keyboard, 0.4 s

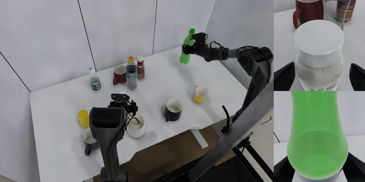R 307 756 888, -30 45 84, 94 0 34, 62. L -65 837 546, 4 52 85, 100 0 -4, 75. Camera 921, 0 81 59, 100 0 0

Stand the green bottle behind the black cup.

R> a16 r7 s24 q3 x7 L> a1 r21 s15
